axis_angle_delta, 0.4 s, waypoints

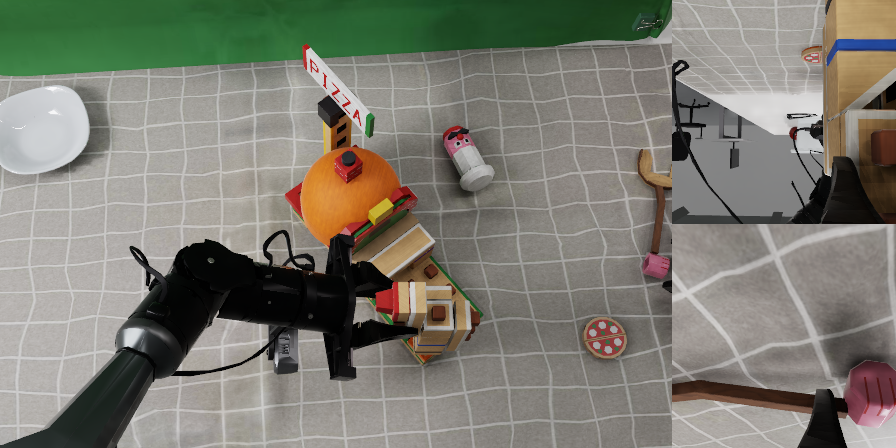R 377 -394 39, 20 44 -87, -92 38 -1, 52. L 311 -42 145, -6 -88 -48, 100 -7 1, 31. Camera 94 41 929, 38 -3 -92, -7 -100 0

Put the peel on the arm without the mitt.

right position: 0.4 0.8 -1.8; rotation: 0.83 0.28 -0.48 1.1; gripper: 5.3
left position: 0.0 0.0 0.0; rotation: -0.13 0.11 -0.99 0.1; gripper: 1.8
